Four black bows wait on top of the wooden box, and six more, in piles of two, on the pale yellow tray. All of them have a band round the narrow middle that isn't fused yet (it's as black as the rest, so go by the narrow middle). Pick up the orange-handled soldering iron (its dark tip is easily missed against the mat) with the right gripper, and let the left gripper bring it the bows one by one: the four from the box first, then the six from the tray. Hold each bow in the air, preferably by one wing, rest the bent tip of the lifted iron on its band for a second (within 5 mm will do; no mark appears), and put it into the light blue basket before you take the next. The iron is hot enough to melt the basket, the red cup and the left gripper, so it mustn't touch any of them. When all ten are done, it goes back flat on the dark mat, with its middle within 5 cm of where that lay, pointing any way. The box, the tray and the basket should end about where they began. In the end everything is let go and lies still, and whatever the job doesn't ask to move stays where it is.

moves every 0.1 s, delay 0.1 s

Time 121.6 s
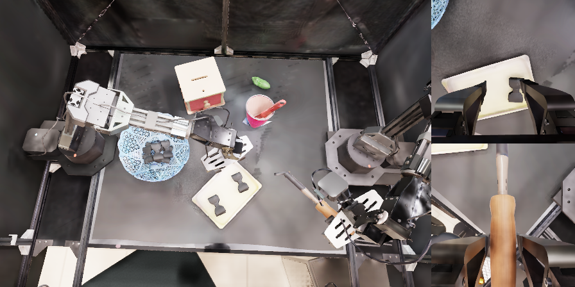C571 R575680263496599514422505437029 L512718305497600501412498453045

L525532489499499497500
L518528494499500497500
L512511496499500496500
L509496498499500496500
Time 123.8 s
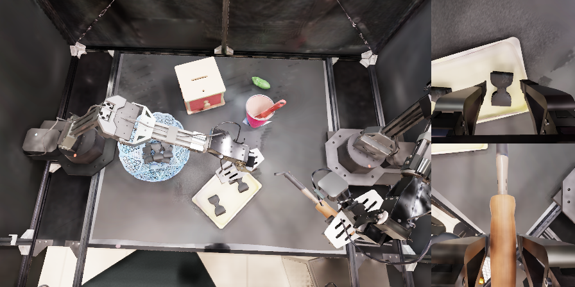C571 R575680263496599514422505437029 L520731302502600499412502452045

L495513501
L494513502501500503500
L495511501
L497509501
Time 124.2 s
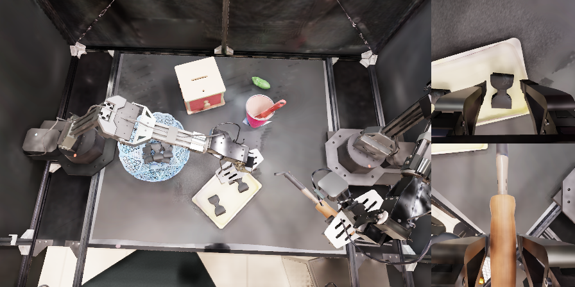C571 R575680263496599514422505437029 L519733302501600500412501452045

L498506501
L499503501
L500501500500500500470
L500500500500500500470
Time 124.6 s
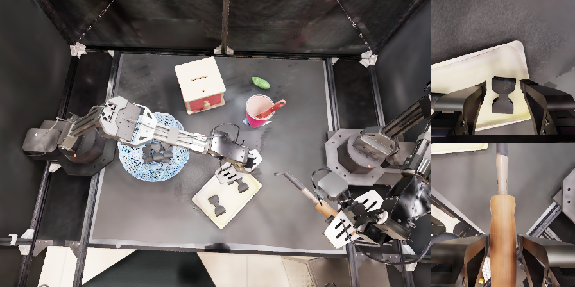C571 R575680263496599514422505437029 L518734303500600500412500452034

L500500500500500500482
L500500500500500500484
L500500500500500500485
L500500500500500500484
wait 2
L500488500
L500476500
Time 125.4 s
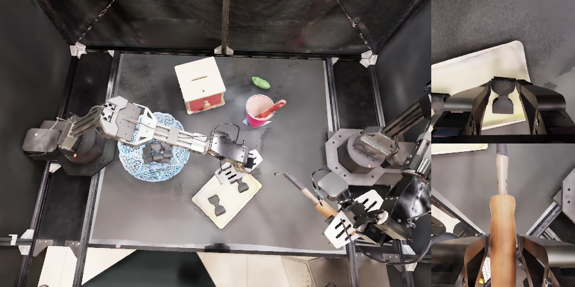C571 R575680263496599514422505437029 L518734303499600500412500452032

R485505502 L500455501
R469510504 L502436501
R451515508 L489434510499504496490
R441517510 L476443520499508496490
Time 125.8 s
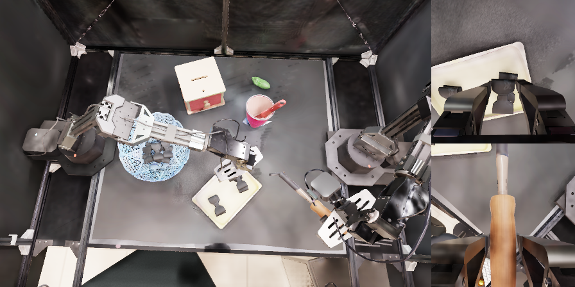C571 R567683265496599514423506437029 L515721303497600501411497454032

R438518511 L471463524500508497490
R438518511 L474478525500506497490
R447515514 L485488515500503498490
R457514517 L494491507
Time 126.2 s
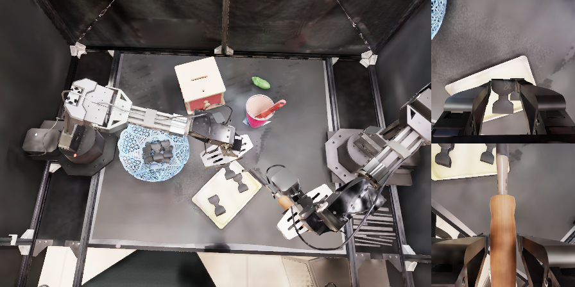C571 R548690269496599514423506437029 L506714310498600501407499462032

R472512513 L499492503
R482512508 L501491502
R490509503 L501491502
R496508501 L501494502
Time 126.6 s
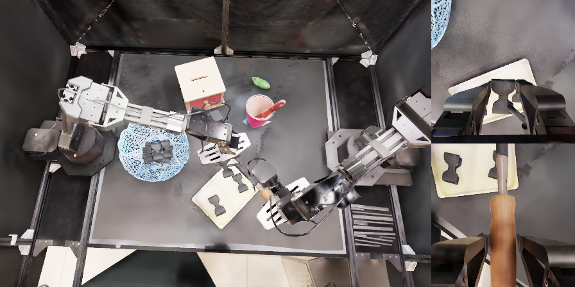C571 R540693273495599513422505438029 L506712310499600501407499463032

R499506502 L501496502
R499504503 L501498501
R499503503
R499503503
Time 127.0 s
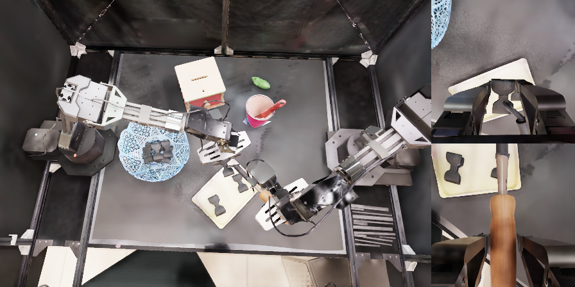C571 R540694273495599513422505437029 L506712311499600501407500462032

R499503503
R500502502
hold
hold
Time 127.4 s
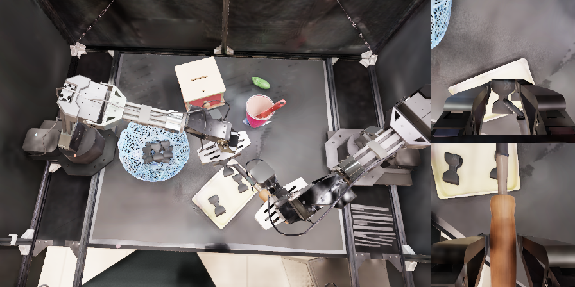C571 R540694273495599514422505438029 L506712311499600501407500462032

hold
hold
hold
hold
hold
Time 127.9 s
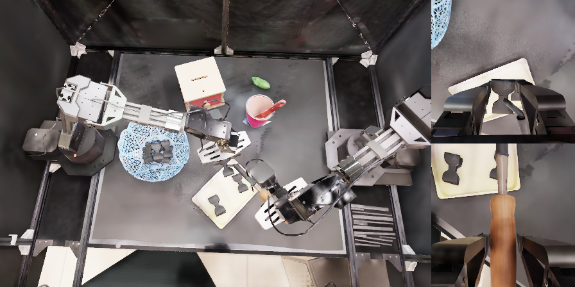C571 R540695273495599514422505438029 L506712311499600501407500462032

hold
hold
hold
hold
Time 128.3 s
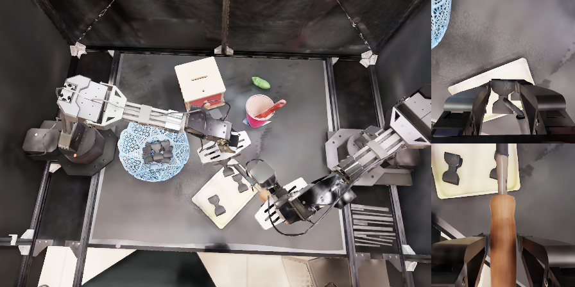C571 R540695273495599514422505438029 L506712311499600501407500462032

R509491494 L488499503
R517480488 L476499506500502500490
R532475483 L455499511500504500490
R542471480 L441500515500504500490
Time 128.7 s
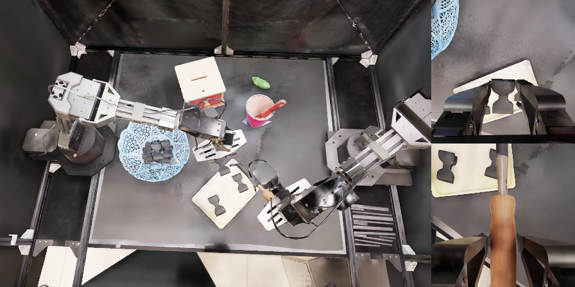C571 R545692272498599516422508438029 L499710312501600500406501465032

R548474482498499503490 L432502518500504501490
R550479488 L429505519500505502490
R550481491 L428506519500505502490
R549481492 L427507519500505503490
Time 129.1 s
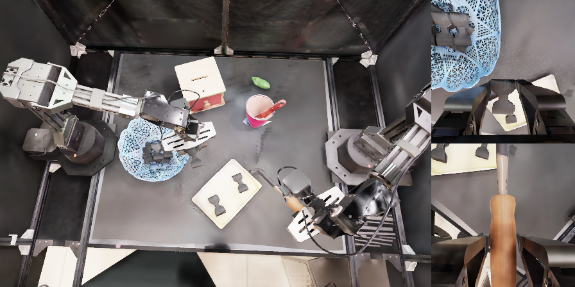C571 R561685266495599515422506438029 L476707319503600500404503471032

R543484493 L427508519501505503490
R537487494 L427509518501505504490
R522492497 L434522516501504504490
R511495499 L440534515500503504490
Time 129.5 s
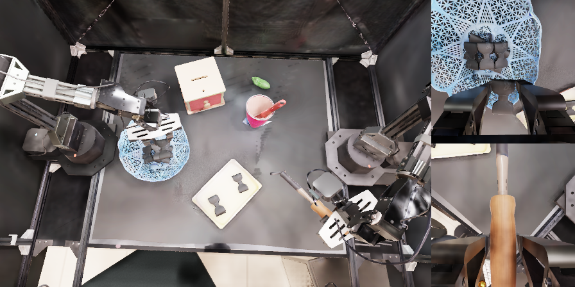C571 R574680263495599515422505437029 L453707325504600500403504477032

R504498500 L457548511500502504490
R502498500 L471556507500501505490
R502498500 L481555504500501505490
R502498500 L485551502500501505490
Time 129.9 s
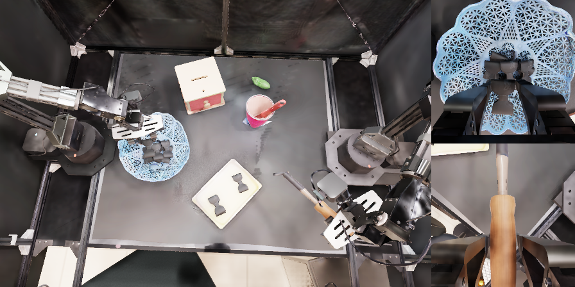C571 R574680263495599515422505437029 L443720328505600500402505479032

R502498500 L488536502500500506490
L488522501500500506490
L489514500500500506490
L490513500500500506490
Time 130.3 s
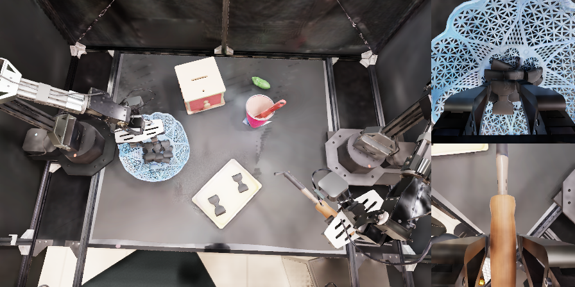C571 R574680263495599515422505438029 L443726329505600500402505479032

L490513500500500506490
L490512500500500506490
L492509500500500504490
L495505500
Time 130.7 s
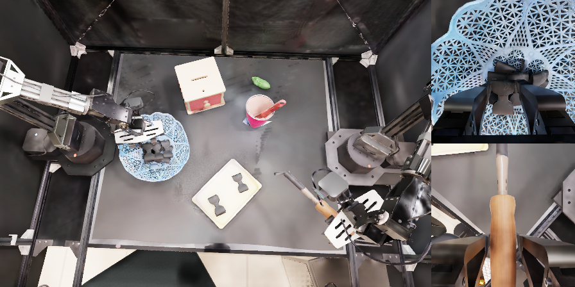C571 R574680263495599515422505438029 L441729329501600500402501479032

L497503500
L499502500
hold
hold
